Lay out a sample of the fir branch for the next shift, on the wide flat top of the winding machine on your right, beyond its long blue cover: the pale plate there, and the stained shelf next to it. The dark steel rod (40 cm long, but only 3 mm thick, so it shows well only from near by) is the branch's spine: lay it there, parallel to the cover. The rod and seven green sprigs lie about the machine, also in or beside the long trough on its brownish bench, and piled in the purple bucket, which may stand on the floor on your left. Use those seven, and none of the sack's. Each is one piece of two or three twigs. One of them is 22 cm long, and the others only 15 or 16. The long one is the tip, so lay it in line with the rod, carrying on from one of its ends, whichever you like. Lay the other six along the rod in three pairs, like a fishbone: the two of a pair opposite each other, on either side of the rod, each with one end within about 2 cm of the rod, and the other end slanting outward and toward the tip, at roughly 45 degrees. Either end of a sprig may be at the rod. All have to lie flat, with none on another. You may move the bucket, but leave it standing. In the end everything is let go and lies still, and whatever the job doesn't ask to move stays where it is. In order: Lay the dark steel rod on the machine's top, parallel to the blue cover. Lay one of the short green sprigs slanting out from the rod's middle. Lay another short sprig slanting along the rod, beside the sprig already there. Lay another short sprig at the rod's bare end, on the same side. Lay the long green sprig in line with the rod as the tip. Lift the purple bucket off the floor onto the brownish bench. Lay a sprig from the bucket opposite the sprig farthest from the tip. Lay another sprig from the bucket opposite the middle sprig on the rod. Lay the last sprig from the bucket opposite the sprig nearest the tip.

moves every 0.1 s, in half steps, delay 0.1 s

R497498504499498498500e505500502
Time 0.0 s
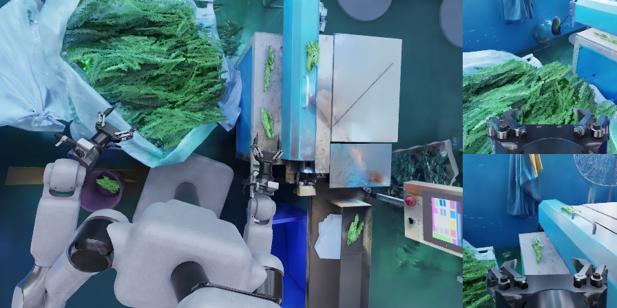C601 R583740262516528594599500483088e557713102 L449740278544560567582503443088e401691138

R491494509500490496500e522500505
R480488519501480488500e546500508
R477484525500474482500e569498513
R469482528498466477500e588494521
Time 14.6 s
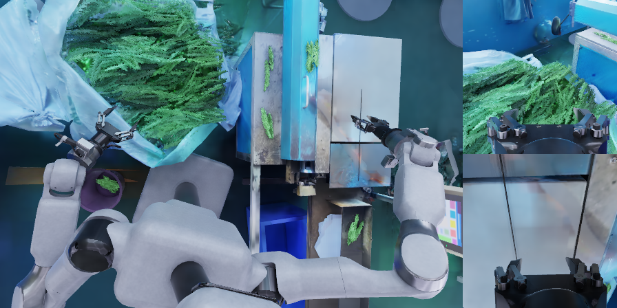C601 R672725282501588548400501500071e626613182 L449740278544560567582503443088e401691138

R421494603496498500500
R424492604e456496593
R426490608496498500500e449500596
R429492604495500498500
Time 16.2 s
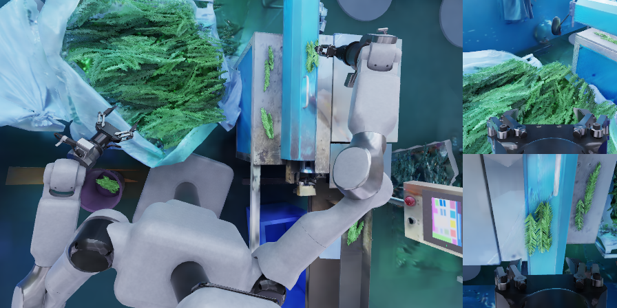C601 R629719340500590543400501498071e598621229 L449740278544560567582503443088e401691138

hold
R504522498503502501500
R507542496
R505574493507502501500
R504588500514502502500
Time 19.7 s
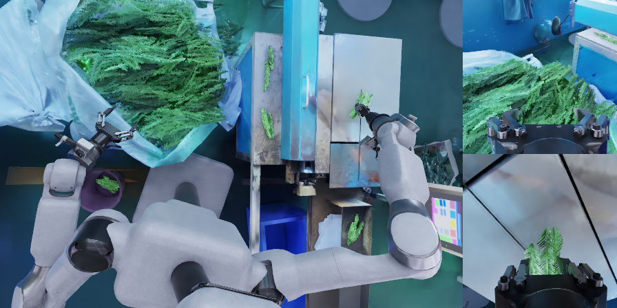C601 R680731286527587542415500553043e623612191 L449740278544560567582503443088e401691138

R589498396500530500490
R589506396500526500490
R587512400499522498490
R574522419499516498490
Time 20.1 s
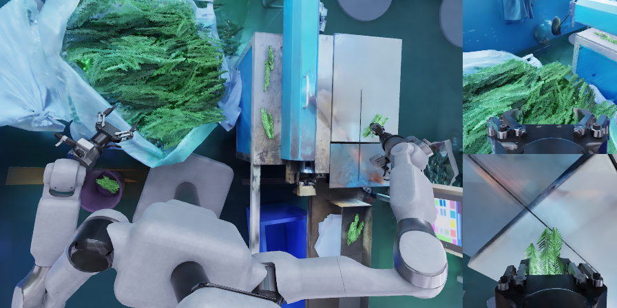C601 R698731265534587536427500569043e626613181 L449740278544560567582503443088e401691138

R558532441499508498490
R531542467
R514546484
R498532496
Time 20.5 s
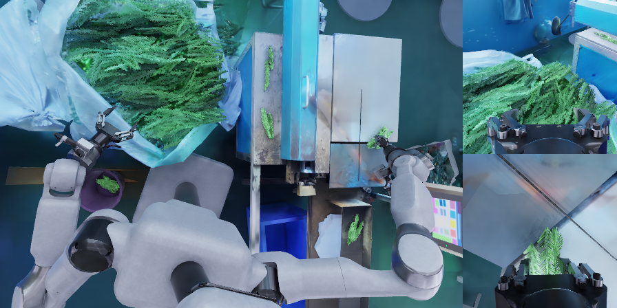C601 R707738255537587534431501572043e629617178 L449740278544560567582503443088e401691138

R493516499
R491506500
R490506498
R496502500
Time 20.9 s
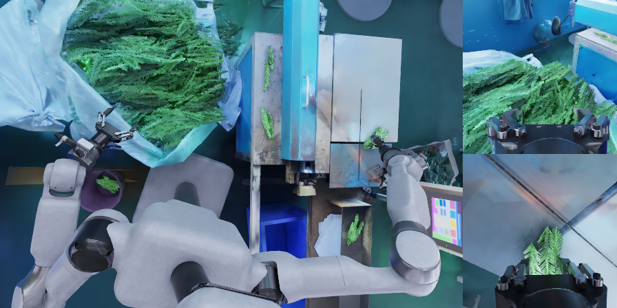C601 R706741255537587534431501572043e630619179 L449740278544560567582503443088e401691138

hold
hold
hold
R501500506
R502498517500498500490
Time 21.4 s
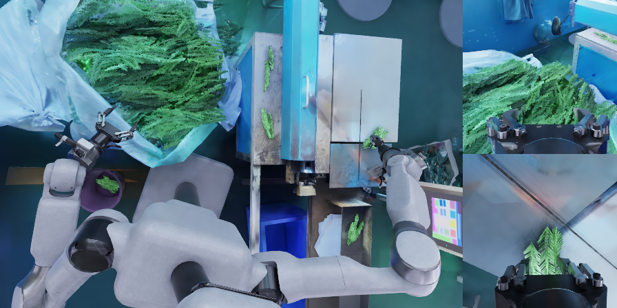C601 R705742255537587534431501572043e630619179 L449740278544560567582503443088e401691138

R503498519
R503500516
R502502508
hold
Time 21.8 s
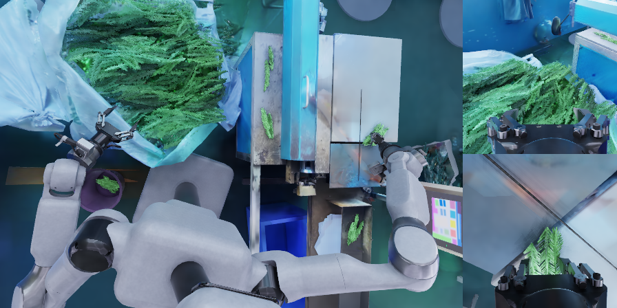C601 R706741258537586535430501572043e629619181 L449740278544560567582503443088e401691138

hold
hold
hold
R500500500498500501515
R500500500498500501515
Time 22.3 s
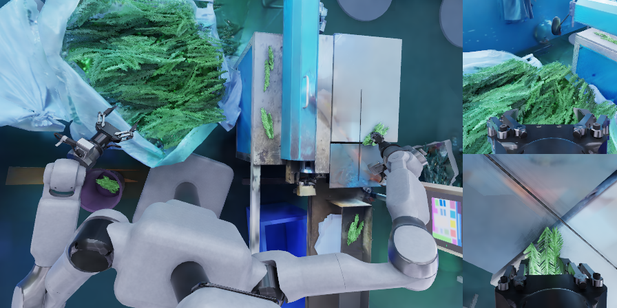C601 R706742258536587534430501572044e629619182 L449740278544560567582503443088e401691138

R501498502500500500513
hold
hold
hold
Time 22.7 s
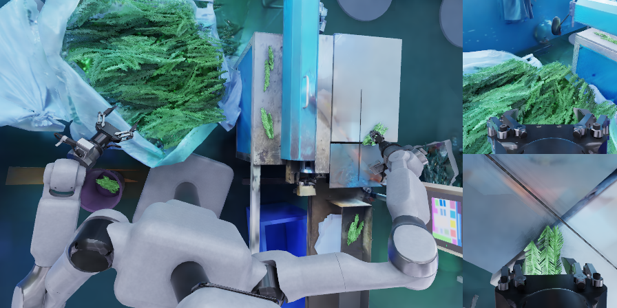C601 R706741258536587534430501572057e629619182 L449740278544560567582503443088e401691138

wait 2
R499476498
R499452498
R492442479500498500530
R480446454500498500530
R459464411497496504521
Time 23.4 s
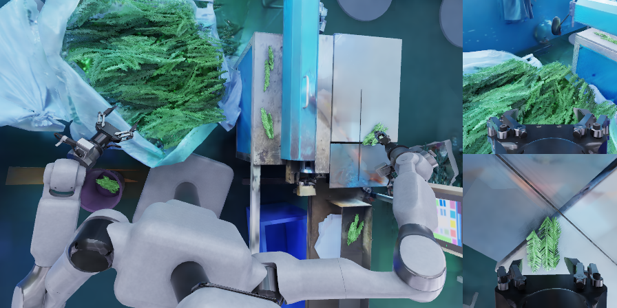C601 R705732256536587534430501571074e628613176 L449740278544560567582503443088e401691138

R440478387492492506505
R431494373491488509500
R430498372491486509500
R442502364489486510500
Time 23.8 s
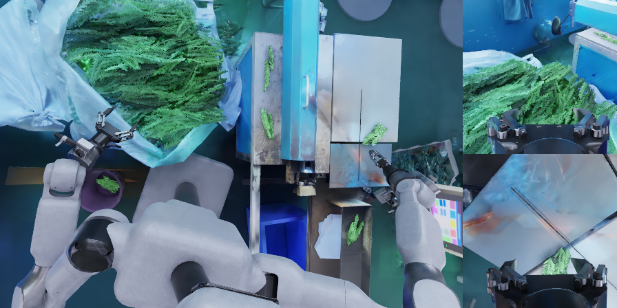C601 R693728229530590531424502565087e623602156 L449740278544560567582503443088e401691138

R453502363487486511500
R475500358487486509500
R487500355486486507500
R507500354487486506500
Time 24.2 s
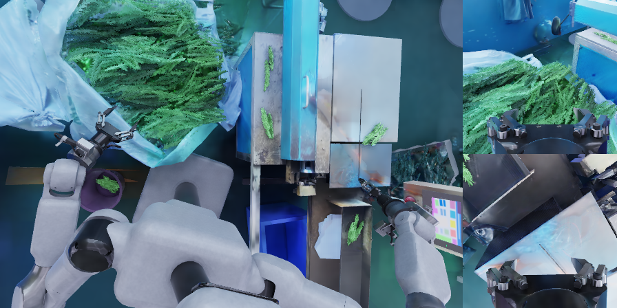C601 R686728204521594527418502557087e617595148 L449740278544560567582503443088e401691138

R518500355487486506500
R538500355487488504500
R547498359487490502500
R548508367489492501500
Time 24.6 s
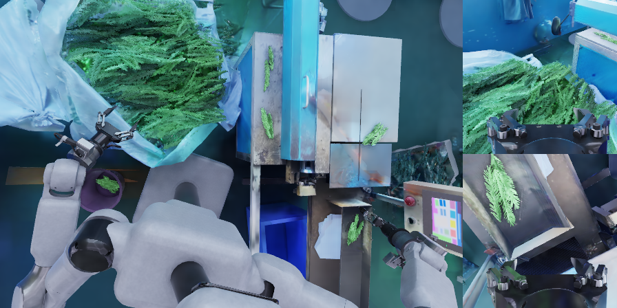C601 R691728172513597519411502546087e616594146 L449740278544560567582503443088e401691138

R544518376489492501500
R532528415492494502500
R520534450
R508522480
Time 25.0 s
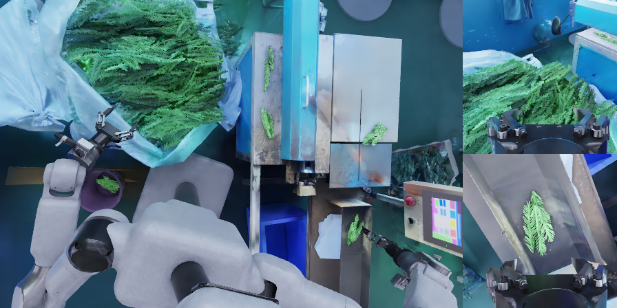C601 R696733155511598515410503543087e619599145 L449740278544560567582503443088e401691138

R502506490
R504498498
R504498498
R504500498
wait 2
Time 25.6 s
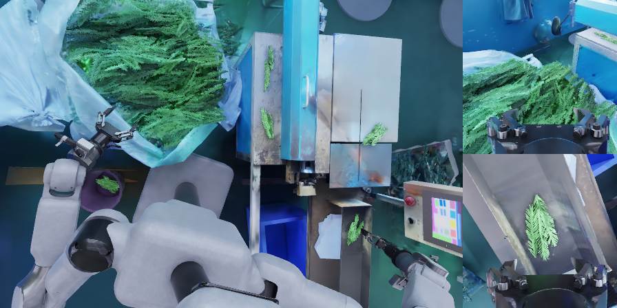C601 R697734153511598515410503543087e621601145 L449740278544560567582503443088e401691138

hold
hold
R497518490508496494487
R495534480517492489487
R481560469530488488491
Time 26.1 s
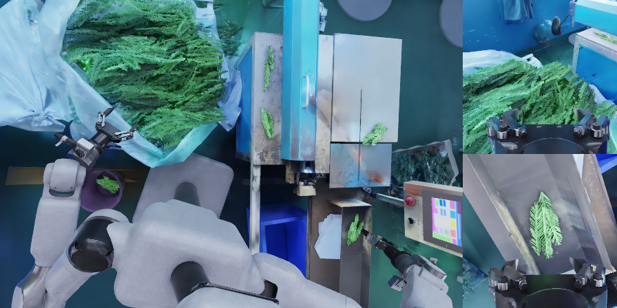C601 R698737152515597521408506539076e622604142 L449740278544560567582503443088e401691138

R483570470541484480500
R482576473531488487500
R489572478519494493500
R505548493509496496500
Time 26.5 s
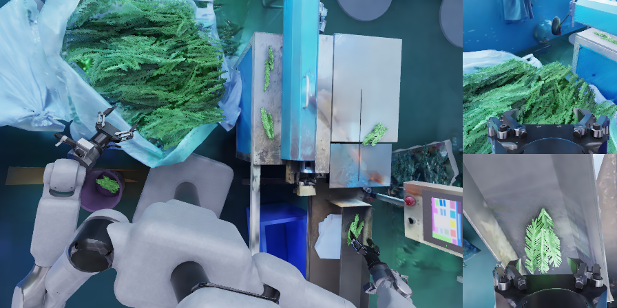C601 R695750148521588543406507532075e625613135 L449740278544560567582503443088e401691138

R502536495
R505514502499500498460
R501504502500500500460e497502490
R498500501500500500460e497500488
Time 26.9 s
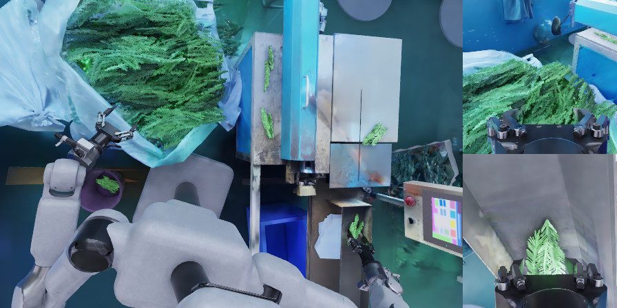C601 R696756147522587545405508531054e627620134 L449740278544560567582503443088e401691138

R500500500500502500460
R500500500500502500462
R498500501500500500462
R498500501500500500462
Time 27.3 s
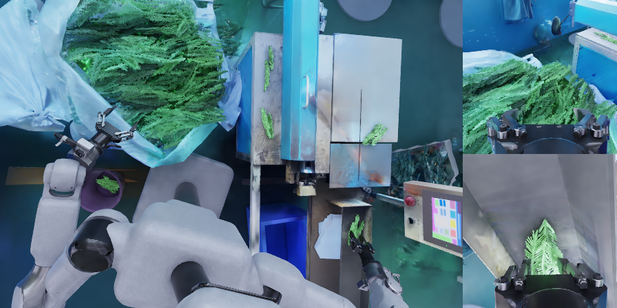C601 R696756147522587545405508532039e626619132 L449740278544560567582503443088e401691138

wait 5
R500476500
R500452500
R503414510502502499490
R501394520
R503392547502504499490
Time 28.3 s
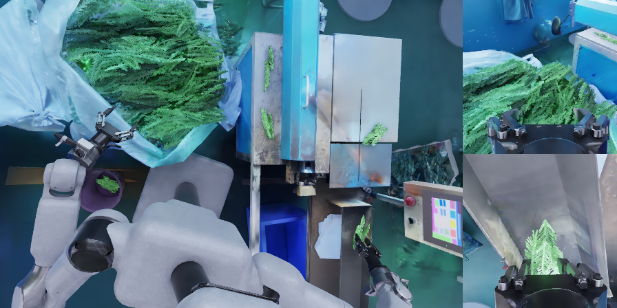C601 R696744148523587544406508532038e622610133 L449740278544560567582503443088e401691138

R503402570502506499490
R501428602504508500490
R504448618503508501490
R501476638503506501490
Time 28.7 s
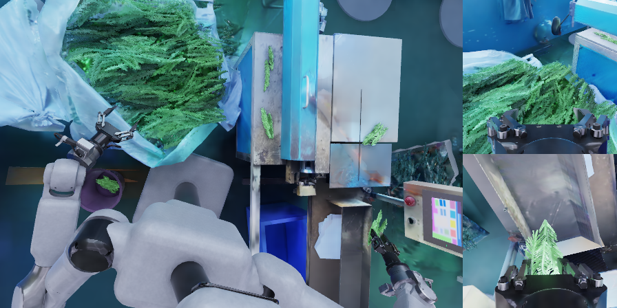C601 R698725163526586544408509538038e615597136 L449740278544560567582503443088e401691138

R508488643504508498490
R502500646504510500490
R504502645504510500490
R502504646503510501490
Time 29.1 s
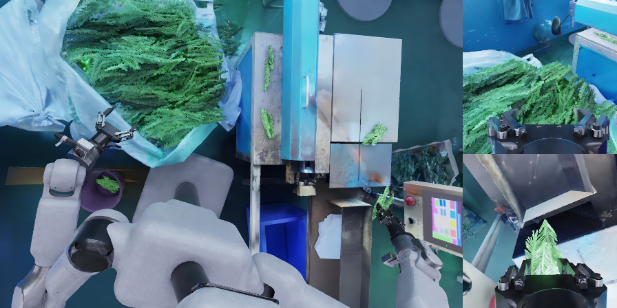C601 R700722191531585543411509545038e615595140 L449740278544560567582503443088e401691138

R504502645502510499490
R505500647504510498490
R507500646504510498490
R510500644504510498490
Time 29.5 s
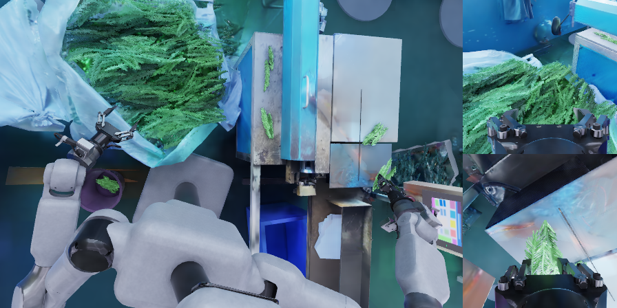C601 R701723220535584541416509553038e621601147 L449740278544560567582503443088e401691138

R512500643504510498490e535544567
R512502643504510498490e529540586
R511506641502510499490
R513510641502510499490
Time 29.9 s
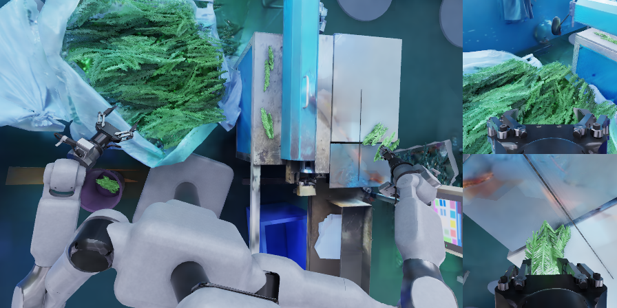C601 R703723250539583540420509560038e627610161 L449740278544560567582503443088e401691138

R515512640501508497490
R517522634501508497490
R519530633501508497490
R517548603501506497490
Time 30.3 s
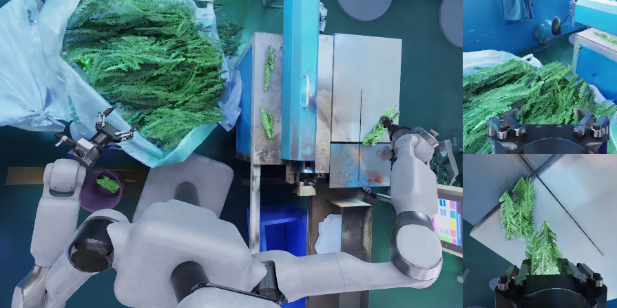C601 R705727279542583538424509564038e627618187 L449740278544560567582503443088e401691138

R515560577
R514560533
R508550512
R504528500
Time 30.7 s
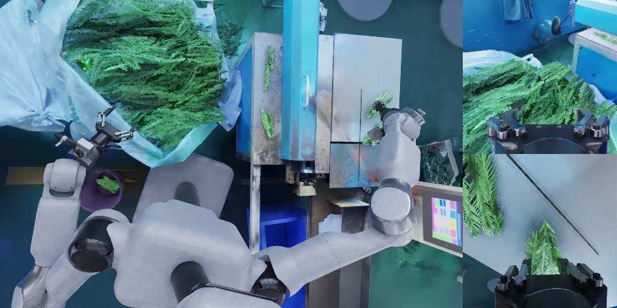C601 R706738292543582537425509566038e624630203 L449740278544560567582503443088e401691138

R492516502
R488506503
R486506503
R490504503
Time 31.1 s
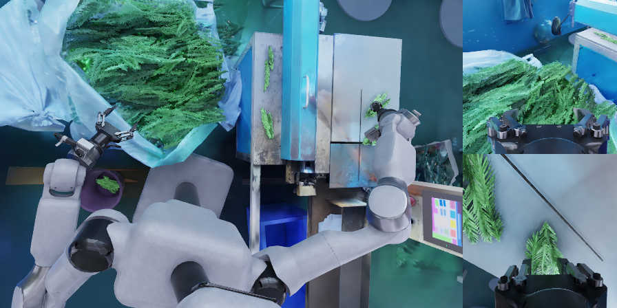C601 R706741292544582537426510566038e624632204 L449740278544560567582503443088e401691138

R495502503
hold
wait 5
R500500500500500500516
R500500500500500500516
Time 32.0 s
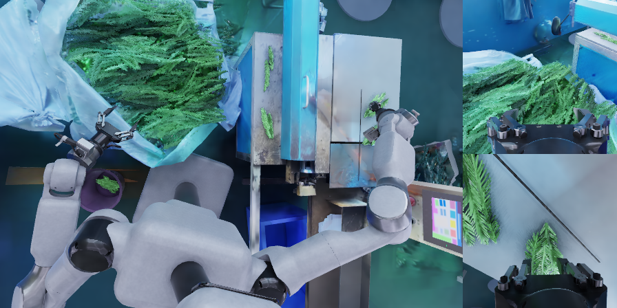C601 R705741292543582538425509566038e624631204 L449740278544560567582503443088e401691138

R500500500500500500513
hold
hold
hold
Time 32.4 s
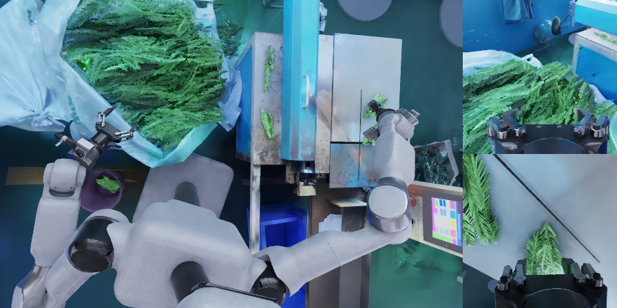C601 R705741292543582538425509566052e624630203 L449740278544560567582503443088e401691138

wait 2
R500476500
R500454500
R486426498499498498514
R465416493499496498514
R420422495501488502509
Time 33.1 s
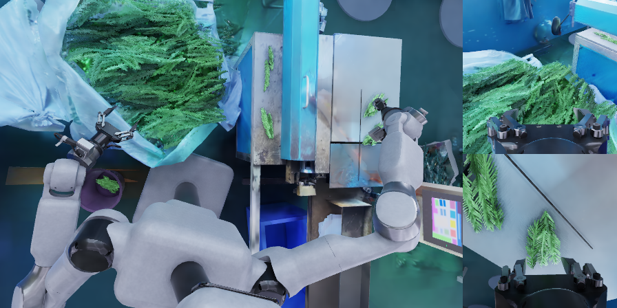C601 R703730292544582538425510565060e624624200 L449740278544560567582503443088e401691138

R388438490499482503500
R366462490498476505500
R360476491498474505500
R360490486494472505500
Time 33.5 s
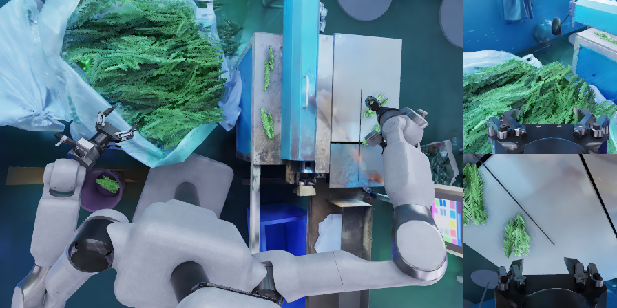C601 R681718291537582544417509555065e622609188 L449740278544560567582503443088e401691138

R358496487494468505500
R358500487490468507500
R360502486488468508500
R362506487483468506500
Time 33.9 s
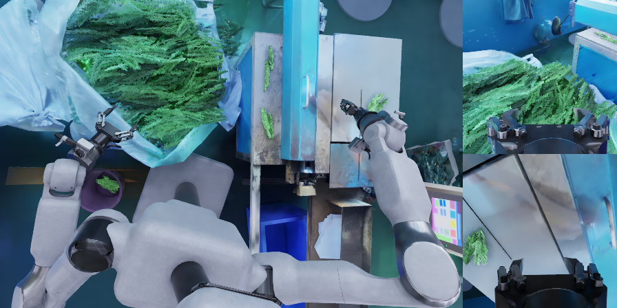C601 R653717289524586546407508535065e619601183 L449740278544560567582503443088e401691138

R362510487479468508500
R366522490477466507500
R375536490473468504500e446472571
R383560488470470503500e436484596
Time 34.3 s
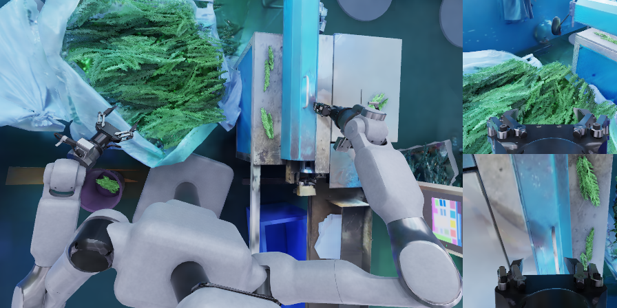C601 R625720287510593536401506511065e613596189 L449740278544560567582503443088e401691138

R394574488470472502500
R411592486469474500500
R417600494470474497500e435540617
R430606494474480497500e432550611
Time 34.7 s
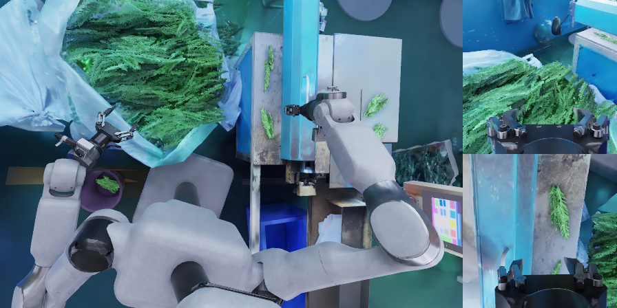C601 R603736285503599516401505489065e601598209 L449740278544560567582503443088e401691138

R442606495478482495500
R462584494483488497500
R469560500490492498500
R490526503
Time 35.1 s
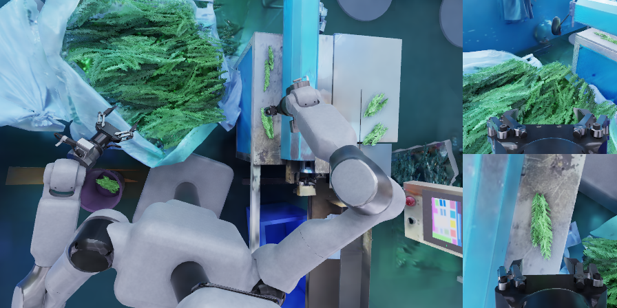C601 R591755284504600502403504477065e591608226 L449740278544560567582503443088e401691138

R496508502
R504500503
R504500503
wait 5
R507516492504498500495
R512532483510496502495
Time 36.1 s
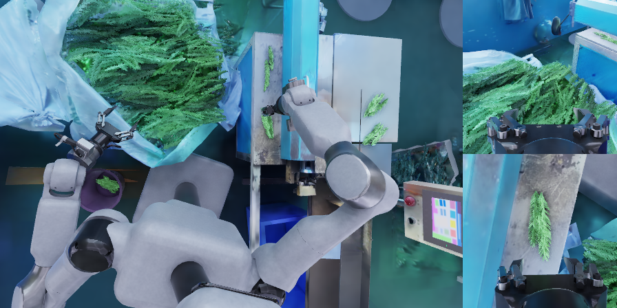C601 R590757285505600502403505476065e591611228 L449740278544560567582503443088e401691138

R515558466517492503500
R514572464526490503500
R506572462514494502500e549544487
R500564469503496501500e533548499
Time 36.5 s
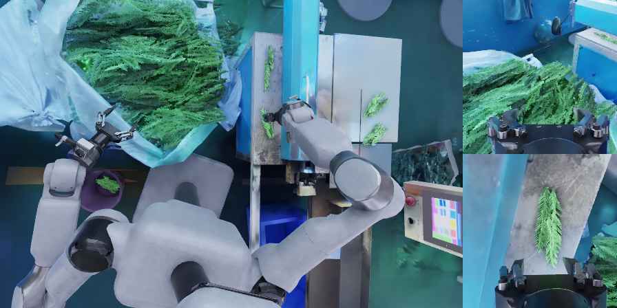C601 R594768281503598518404508472061e598615225 L449740278544560567582503443088e401691138

R495544494
R499530498
R500514504501500502460
R499504503500500500460
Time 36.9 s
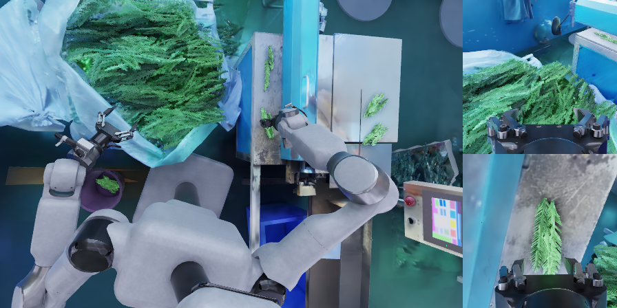C601 R594777279502598519405508471055e602621226 L449740278544560567582503443088e401691138

R499500503500500500460
R498500501500500500468
R497500499500500500468
R497500499500500500468
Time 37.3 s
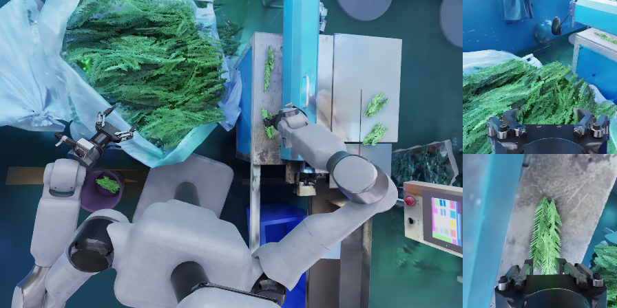C601 R594777279503598519405508471033e602622226 L449740278544560567582503443088e401691138

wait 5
R500474500
R500450500
R502410504500504500490
R502386499500510500490
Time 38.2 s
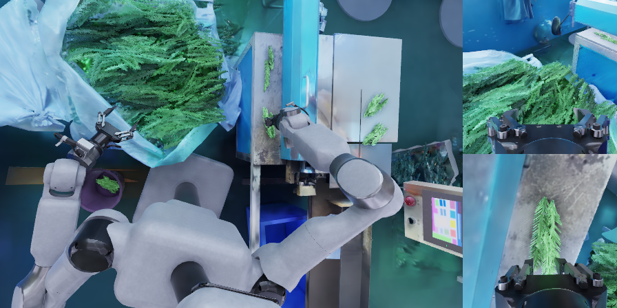C601 R594770279503598518405508471033e602616223 L449740278544560567582503443088e401691138

R505364502503516501490
R508360498503518501490
R530368492504520500490
R548378485504522498490
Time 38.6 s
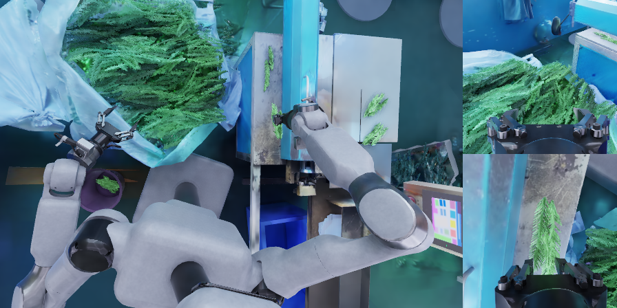C601 R595743278504598519402508483032e601598210 L449740278544560567582503443088e401691138

R577404471502526499490
R593424468504526498490e492452433
R617456456502530499490e497468448
R629474455504530498490
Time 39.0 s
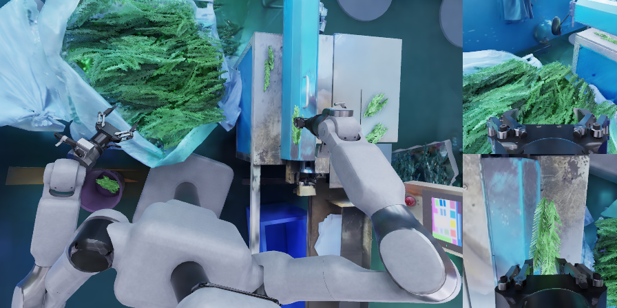C601 R611726272508598519400508501032e602588195 L449740278544560567582503443088e401691138

R638488450504532498490
R638494450504532498490e515502472
R639496452504534498490e511504486
R641496451503534496490
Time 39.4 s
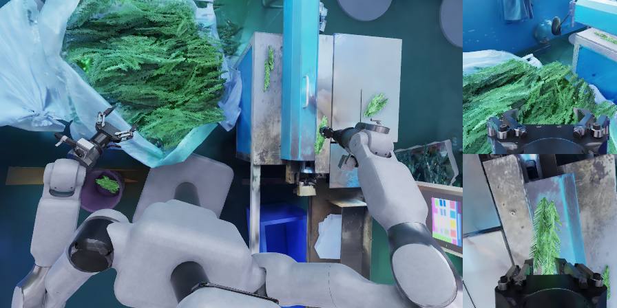C601 R637724262513597519403508523032e605587187 L449740278544560567582503443088e401691138

R639496452504532498490
R639496452504532498490
R641498451503532496490e519524511
R641500451501530497490e517528521
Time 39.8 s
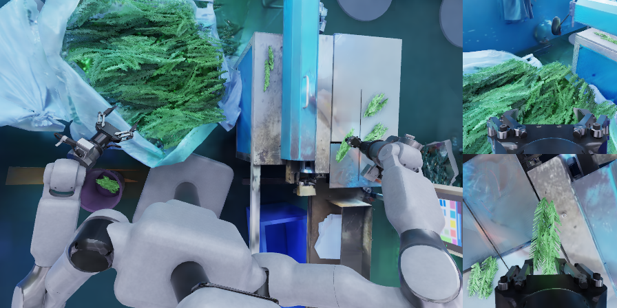C601 R664724252518597517411508545032e611592184 L449740278544560567582503443088e401691138

R644504449500528496490
R644510447503526496490
R639522447501524497490
R642530448500522496490e539576530
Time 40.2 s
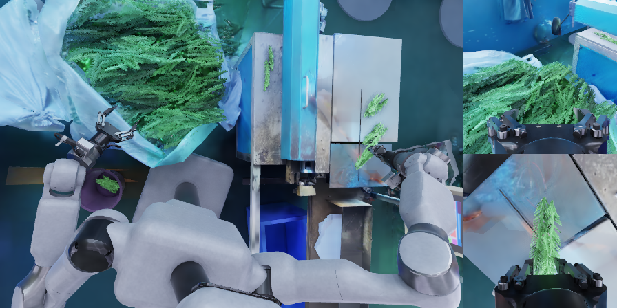C601 R691726241522597514422509561032e617600186 L449740278544560567582503443088e401691138

R613548462501514497490e532578538
R588560466500508496490
R548560481
R520550495
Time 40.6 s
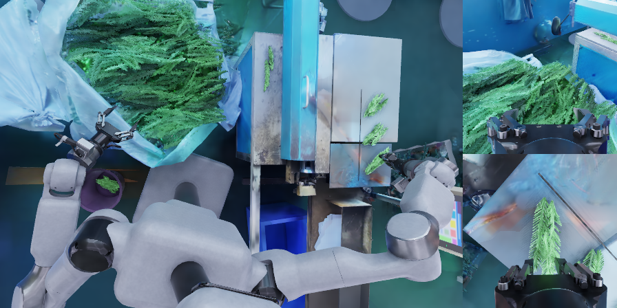C601 R711737234524596512428509568032e624615192 L449740278544560567582503443088e401691138

R500530504e498518523
R495514498e491504522
R492506497
R489506496
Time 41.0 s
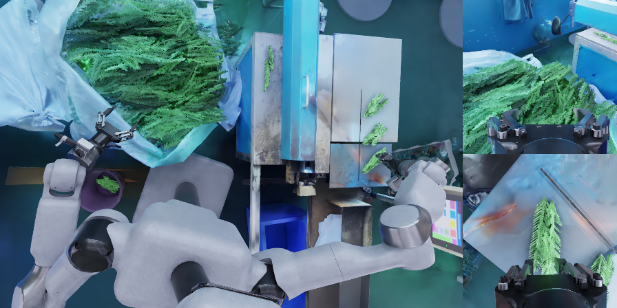C601 R712742234525596513428510569032e625619195 L449740278544560567582503443088e401691138

R492504497
R496502497
hold
hold
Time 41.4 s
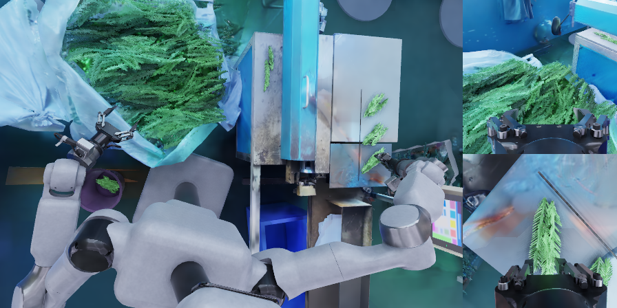C601 R711742234525596513428510569032e624618195 L449740278544560567582503443088e401691138

R499500498500502500516
R499500498500502500516
R499500498498500501513
hold
R503498501
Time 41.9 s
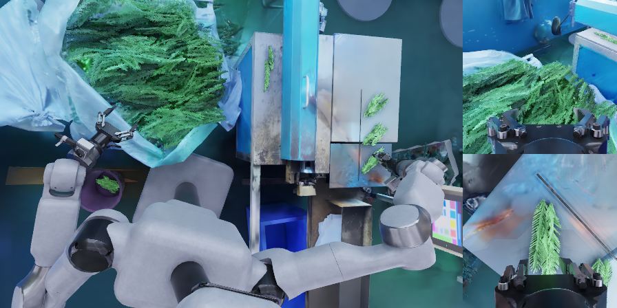C601 R710743234524596512428509569046e624618195 L449740278544560567582503443088e401691138

Re493500512
Re495500512
hold
hold
